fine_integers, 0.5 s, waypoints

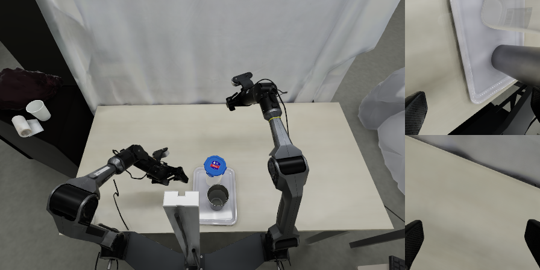R 520 -177 272, 53 24 -81, 42 -91 1, 99. L 214 83 138, -11 -58 -81, -12 -80 59, 98. Camera -119 -32 990, 54 1 -84, 1 -100 0
51991,-17691,27211,-28056,-6219,-9080,9851,21358,8327,13758,25039,-1952,-866,9820

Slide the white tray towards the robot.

51979,-17691,27237,-28053,-6226,-9046,9940,21416,8422,13911,25083,-2069,-691,9934
